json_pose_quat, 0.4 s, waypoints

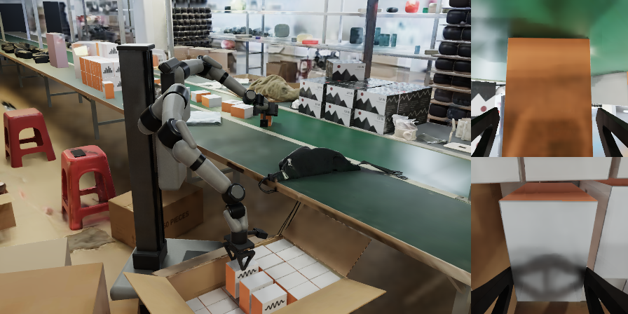R 332 -468 254, -2 0 -100, 62 -78 -1, 61. L 379 577 525, 4 82 -57, -100 5 -1, 88. Camera 455 -1688 1092, -10 93 -34, 99 11 0
{"right": {"position": [0.332, -0.468, 0.254], "rotation": [0.001, -0.944, -0.330, 0.008], "gripper": 0.061}, "left": {"position": [0.379, 0.577, 0.525], "rotation": [0.338, -0.613, 0.640, 0.317], "gripper": 0.088}}

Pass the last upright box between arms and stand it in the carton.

{"right": {"position": [0.351, -0.496, 0.239], "rotation": [-0.001, -0.943, -0.333, 0.009], "gripper": 0.021}, "left": {"position": [0.380, 0.576, 0.523], "rotation": [0.337, -0.611, 0.643, 0.317], "gripper": 0.021}}
